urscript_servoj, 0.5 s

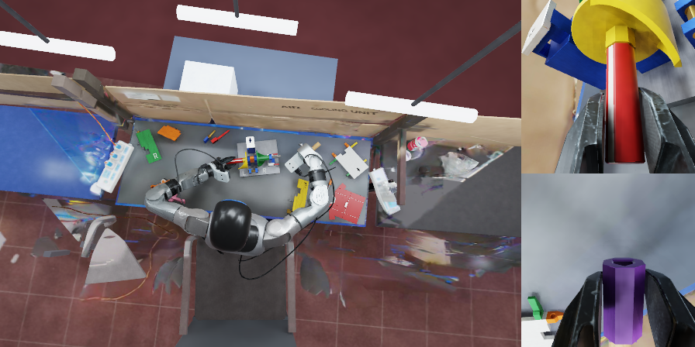R joints -69 -57 61 31 -21 -32 73, 342 -222 59, 14 -8 -99, 67 74 3, 24. L joints -33 79 -63 -18 -9 -14 3, 275 76 71, 57 -75 -34, -68 -18 -71, 19. Camera 55 -72 1270, 15 2 -99, 15 -99 0
servoj([-1.2087, -0.9889, 1.0694, 0.5418, -0.3654, -0.5538, 1.2726]) # right
rq_move(180) # right
servoj([-0.5829, 1.3843, -1.1055, -0.3189, -0.1613, -0.2478, 0.0611]) # left
rq_move(196) # left

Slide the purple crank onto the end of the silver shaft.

servoj([-1.2304, -0.8900, 0.9866, 0.6141, -0.0899, -0.2553, 1.4667]) # right
rq_move(255) # right
rq_move(255) # left
